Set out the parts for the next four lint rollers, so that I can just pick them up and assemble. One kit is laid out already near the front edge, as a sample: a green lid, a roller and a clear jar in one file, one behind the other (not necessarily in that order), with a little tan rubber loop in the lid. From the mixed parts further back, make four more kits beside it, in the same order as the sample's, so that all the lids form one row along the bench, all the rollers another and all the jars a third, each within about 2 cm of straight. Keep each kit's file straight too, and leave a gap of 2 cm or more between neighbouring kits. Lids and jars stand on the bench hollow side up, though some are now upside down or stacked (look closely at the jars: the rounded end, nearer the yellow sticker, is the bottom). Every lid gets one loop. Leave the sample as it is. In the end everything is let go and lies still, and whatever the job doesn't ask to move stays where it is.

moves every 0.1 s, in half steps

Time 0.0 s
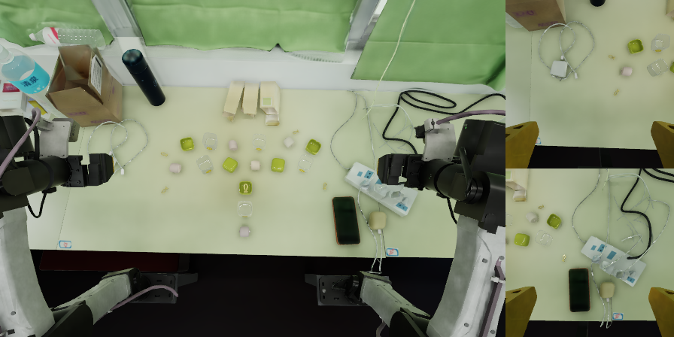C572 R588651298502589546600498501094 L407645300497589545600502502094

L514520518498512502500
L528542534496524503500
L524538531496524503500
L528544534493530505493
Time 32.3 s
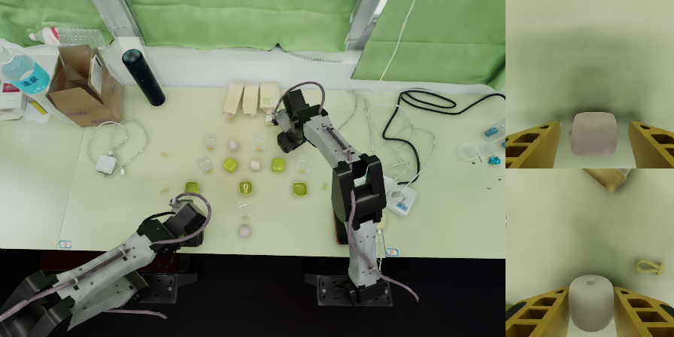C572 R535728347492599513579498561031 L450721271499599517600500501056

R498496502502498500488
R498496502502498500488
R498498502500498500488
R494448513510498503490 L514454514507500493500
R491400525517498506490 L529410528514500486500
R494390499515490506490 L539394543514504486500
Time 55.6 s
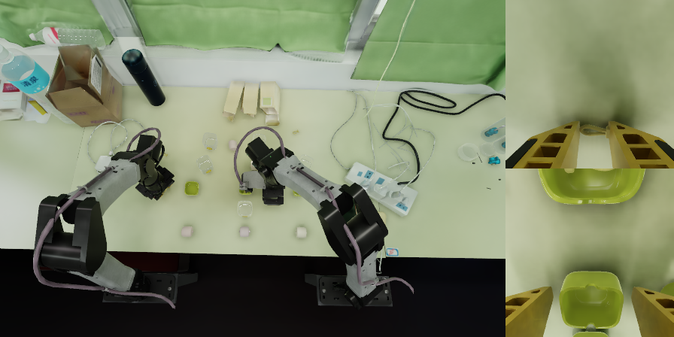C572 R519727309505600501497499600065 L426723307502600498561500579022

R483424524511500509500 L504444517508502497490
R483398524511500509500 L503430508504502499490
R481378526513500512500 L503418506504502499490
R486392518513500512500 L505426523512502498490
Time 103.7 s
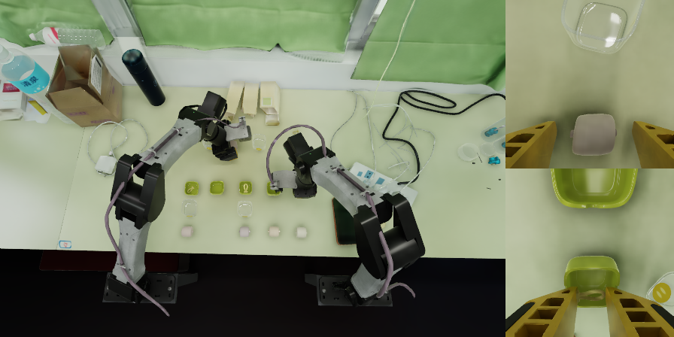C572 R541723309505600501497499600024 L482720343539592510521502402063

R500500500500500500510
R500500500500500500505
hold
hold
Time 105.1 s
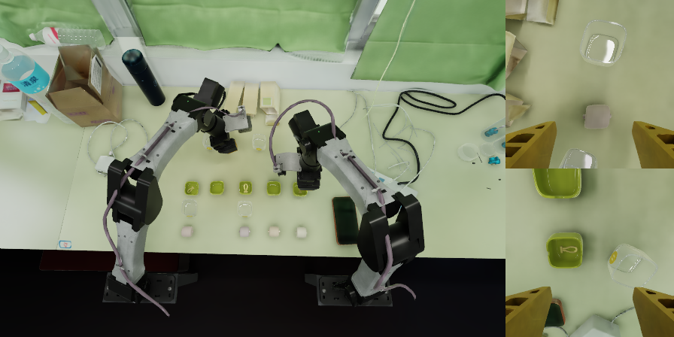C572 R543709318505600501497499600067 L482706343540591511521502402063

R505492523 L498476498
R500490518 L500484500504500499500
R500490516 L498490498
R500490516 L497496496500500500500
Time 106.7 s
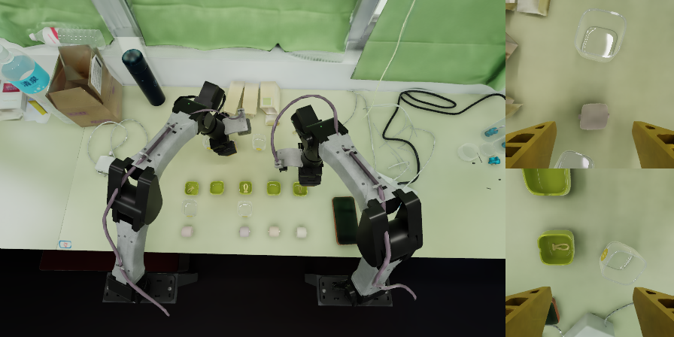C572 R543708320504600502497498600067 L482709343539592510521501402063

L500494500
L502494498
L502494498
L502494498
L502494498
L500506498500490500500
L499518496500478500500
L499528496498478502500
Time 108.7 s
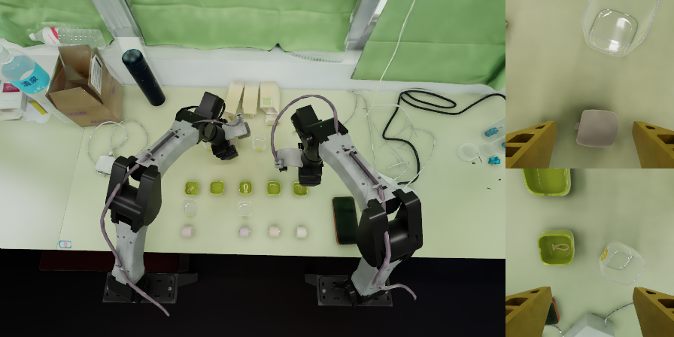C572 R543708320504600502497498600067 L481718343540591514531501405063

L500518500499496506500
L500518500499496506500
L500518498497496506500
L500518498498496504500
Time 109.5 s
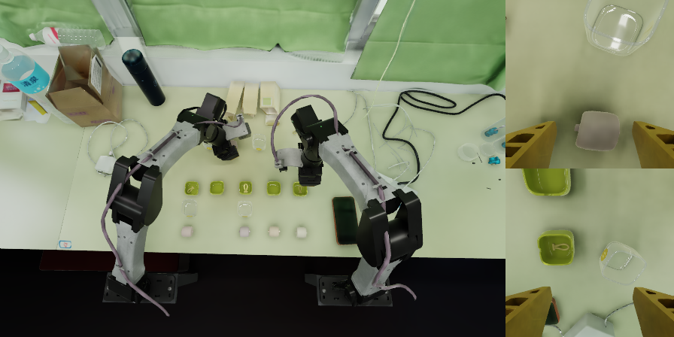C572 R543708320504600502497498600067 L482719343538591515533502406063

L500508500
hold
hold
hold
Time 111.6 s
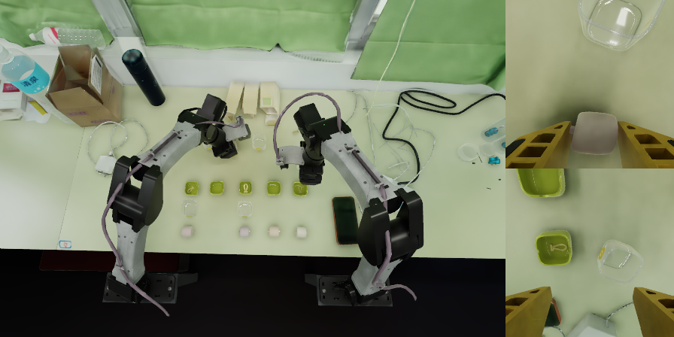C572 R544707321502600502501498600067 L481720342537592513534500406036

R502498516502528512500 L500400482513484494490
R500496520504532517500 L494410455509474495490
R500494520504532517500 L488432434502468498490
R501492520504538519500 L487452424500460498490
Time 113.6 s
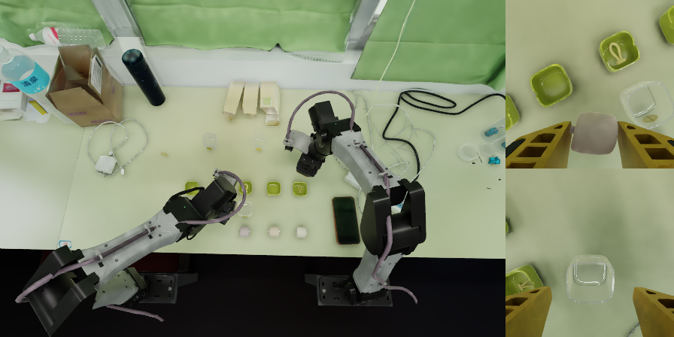C572 R546715329486599509539498592067 L478707290518592536592498460036

R502504498 L469496444504456499490
L470498446506452497490
L467504439506448499490
L468504448504454499490
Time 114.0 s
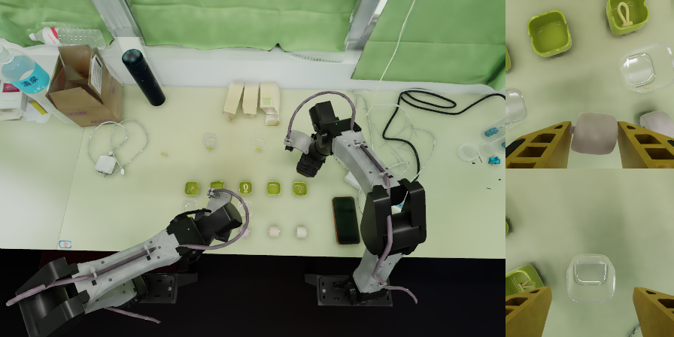C572 R546716329486599508539498592067 L477709280511592537597498475036

L472514466506458499490
L472522478508464499490
L473530476506470503490
L472532480505474505490
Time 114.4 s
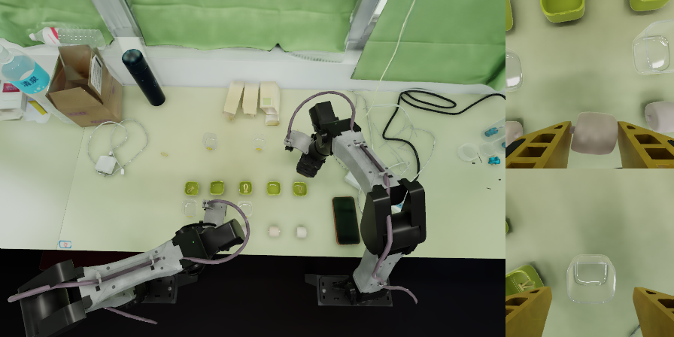C572 R546716329486599508539498592067 L475713273505593537600498492036

L477528487505478505490
L480524496505484505490
L483520504506488503490
L483520506506492503490
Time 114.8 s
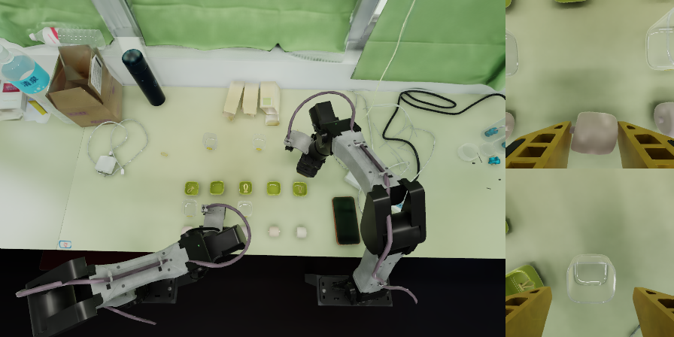C572 R546716329486599508539498592067 L475716272503593537600498498036

L481522504505494505490
L479522503505496507490
L481522504505496507490
L481514504505496505490
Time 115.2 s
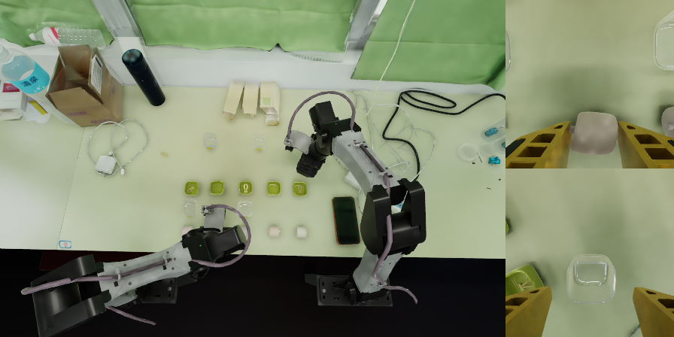C572 R546716329486599508539498592067 L475719272502593537600498499036

L481508504505498505490
L483504506507498505490
L483502506507498505490
L483502506505498505490
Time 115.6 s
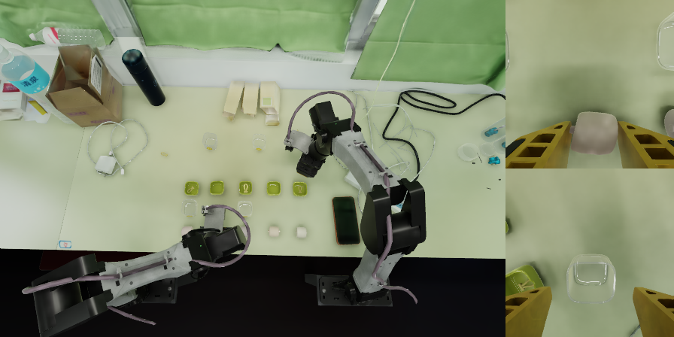C572 R546716329486599508539498592067 L474720272502593538600498500036

L483502504505498505490
L487500504505498505490
L493498505
L498498504
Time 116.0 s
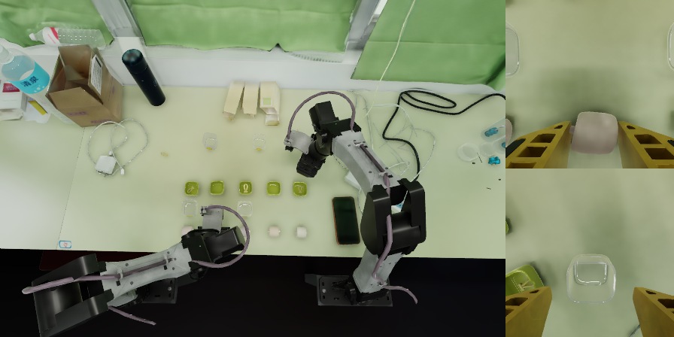C572 R546716329486599508539498592067 L473720272500592540600500500036

L498498500
hold
hold
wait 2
R500514498
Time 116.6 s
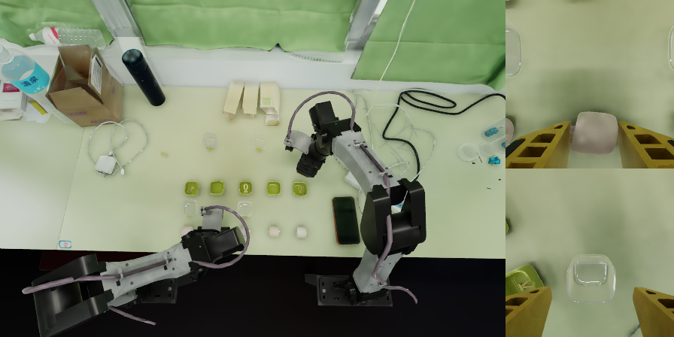C572 R546716329486599508539498592067 L472720272499592540600501501036

R500526496498502500500
R501532490
R501530490
R501520492
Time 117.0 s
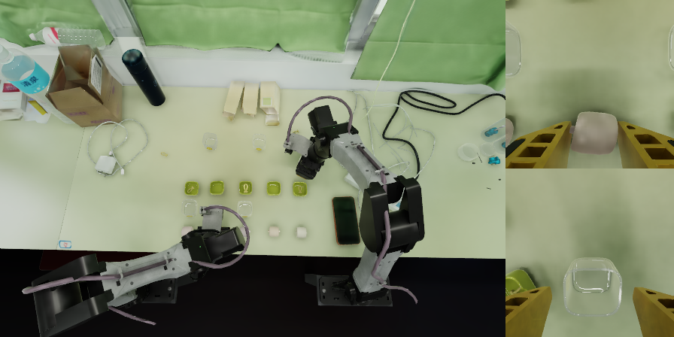C572 R546721328486599508539499592067 L472720272499592540600501501036

R500514496
R498514500
R498518502
R498520500500504500500
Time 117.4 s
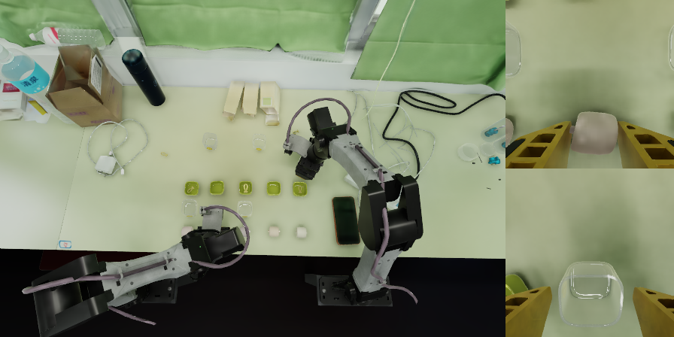C572 R546723329486599508539498592067 L472720272499592540600501501036

R498518498
R500510496
R500504498
hold
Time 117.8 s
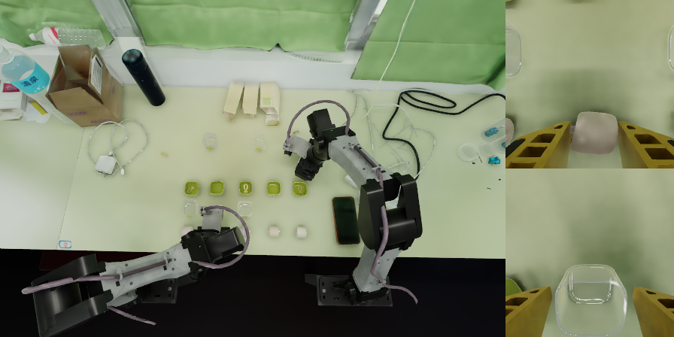C572 R546725329486599508540498592067 L472720272499592540600500501036

hold
R498502498500502500466 L500500500500500500523
R500502498500502500466 L500500500500500500523
R500500498500502500483 L500500500500500500515
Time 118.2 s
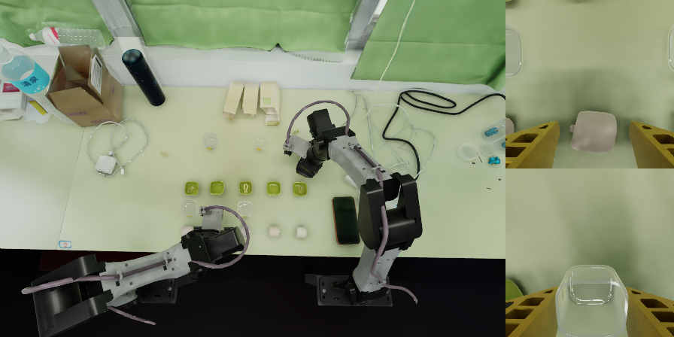C572 R546725329486599509540498591047 L472720272499592540600500501058

R498500498500500500488
R500500498500500498488
R500500498500500498488
R495452509508498501490 L517454506503500490500
R491404521516498502490 L533406512506500481500
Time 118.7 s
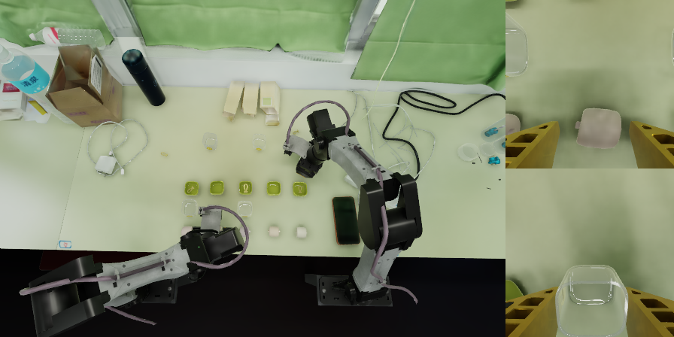C572 R546724328486599507541499591047 L471718272498592540600502501058

R490396497516490502490 L535382523507502479500
R486394482518482502490 L534382532507504479500
R487408460514476502490 L512400530501506490500
R485438456508476501490 L505428525499508496500
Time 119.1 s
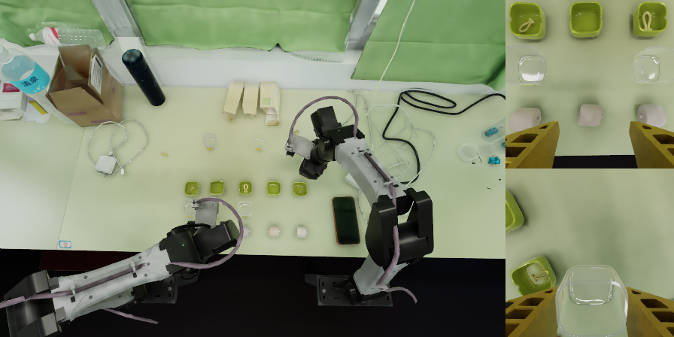C572 R546713323485599508537497593047 L472701274504591542600495501058

R483458443506474501490 L491448539494512497500
R481464439506472501490 L473466551492514503500
R480456431508468503490 L458472561489518507500
R482456447510472503490 L474474549491520505500
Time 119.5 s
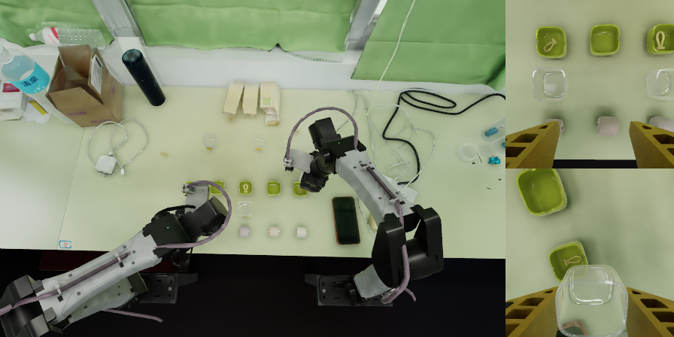C572 R545711313486599505527499596047 L465697282501593537600498501058

R480462447510472503490 L477482554490524503496
R479470439506472503490 L476492562488524502496
R479470429506470503490 L467500570485524504500
R481470445507474505490 L481504556487524504500
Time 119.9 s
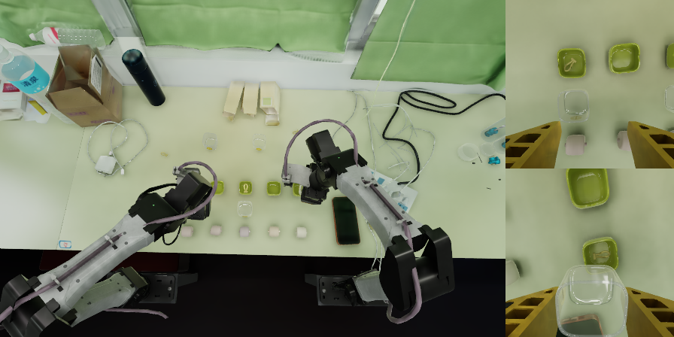C572 R543709305486599504517498598047 L458696290500595533600501497054

R482486449507474505490 L481502558488526502500
R482502447505472505490 L475496567488524499500
R481514443505470505490 L466496578488524501500
R481504459507474505490 L478498560490522499500
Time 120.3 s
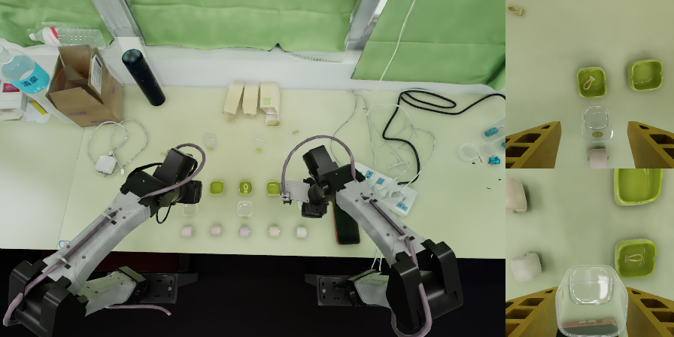C572 R542713294486599501505500600047 L450697300499597526600503491054

R485514478505480505490 L478500560490524499494
R487528494505486505490 L472498565490524499494
R489544495501490504490 L462498580490522499500
R491538491498490502490 L474500563492520499500
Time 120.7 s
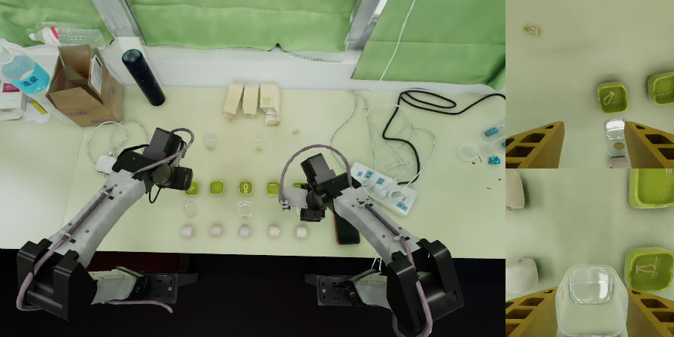C572 R541719293485599503502498600047 L443697309499598520599505485049

R491530491496490501490 L474500565492522497500
R490522497500492502490 L469500569490522497500
R488522501502492502490 L457500583490520499500
R490516497500492502490 L472502565492518497500
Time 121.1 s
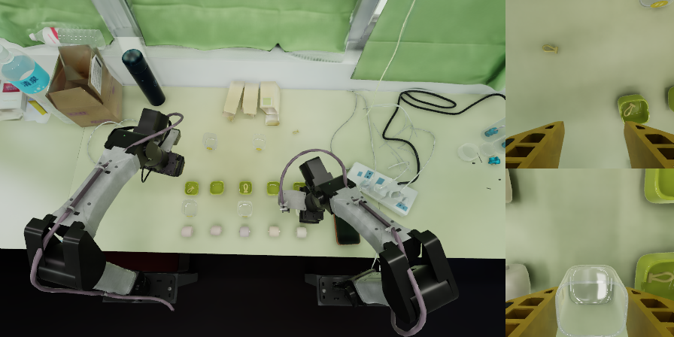C572 R541723293485599502501498600047 L437697317498599515598505480049

R490506497500492502490 L471506567492520497500
R490498499502492502490 L467506570490520497500
R490496499502492502490 L455510585490520497500
R490498499502492502490 L466512564494516497500
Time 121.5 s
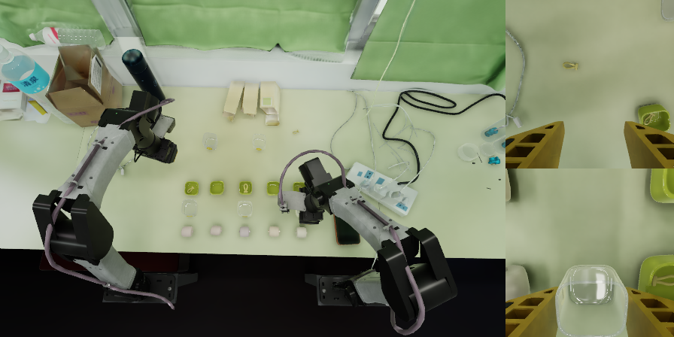C572 R541725292485599501500499600047 L430698328497600508596505473049

R490498499502494502490 L471520557494516497500
R494498501 L475524551492516497500
R496498500 L473530555493514495500
L474534545493512495500
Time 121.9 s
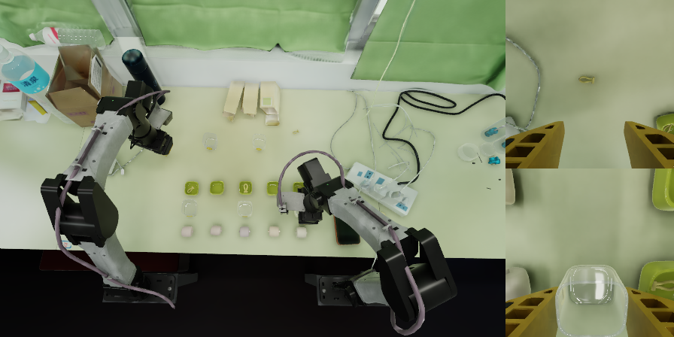C572 R540724292484599501498499600047 L426700334497600505595505468049

L484524532497510496500
L493524523497508496500
L498526516497508494500
L498532514497506496500
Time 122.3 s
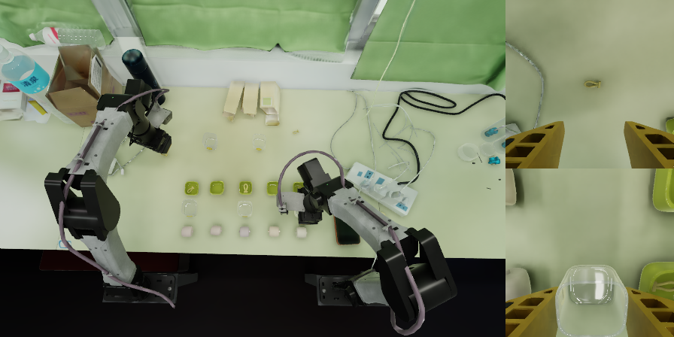C572 R540724292484599501498499600047 L424703336496600502594504465049

L497534510495506495500
L497536508495504495500
L497540508495504495500
L497542508495504495500
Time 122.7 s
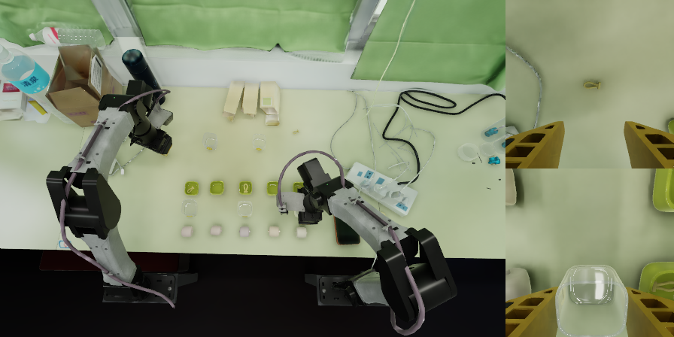C572 R540724292484599501498499600047 L424704336496600501593504464049

L497540506495504495500
L496538503493504495500
L496534503493502495500
L498532504495502495500
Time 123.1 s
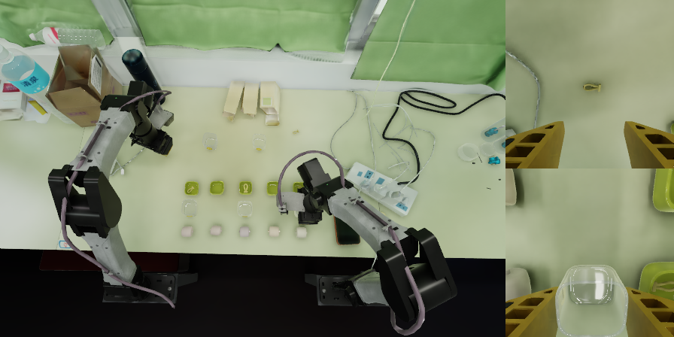C572 R540724292484599501498499600047 L424706336496600501593504463049

L497528506497502496500
L497526506497502496500
L498524504497502496500
L500516502
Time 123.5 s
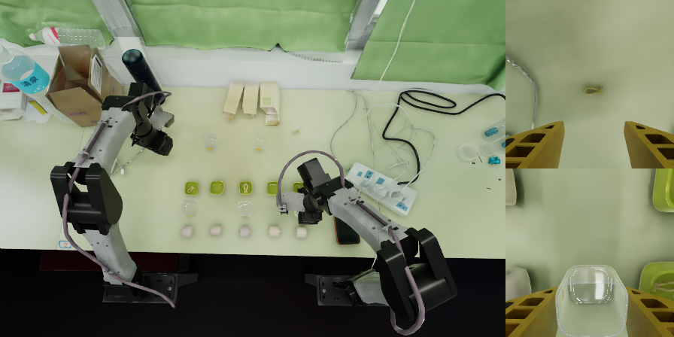C572 R540724292484599501498499600047 L423708336497600499593502463049

L502504502
hold
hold
hold
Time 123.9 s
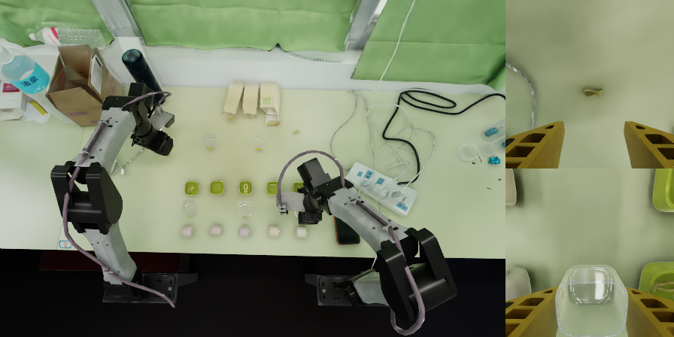C572 R540724292484599501498499600047 L424709337498600499593501462049

hold
L498522498498498500500
L499542494496496500500
L499542490494496499500
L499544490494496499500
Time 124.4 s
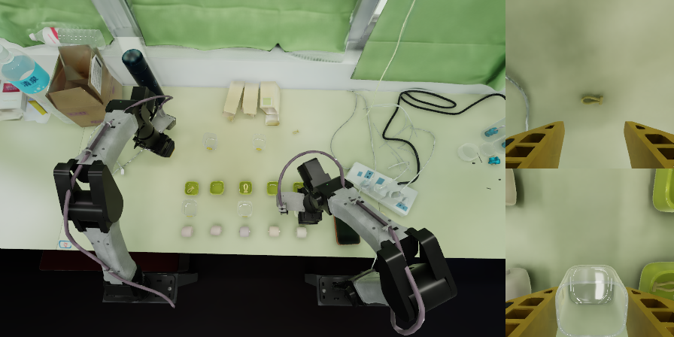C572 R540724292484599501498499600047 L424714337499600498593501462049

L499538496
L499534496
L499532494496494500500
L499526494496494501500
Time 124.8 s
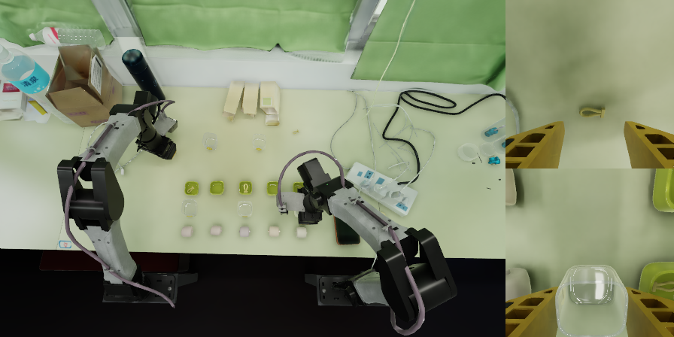C572 R540724292484599501498499600047 L424719337499600499593500462049

L499522496
L500520498
L500522500500496500500
L500524500
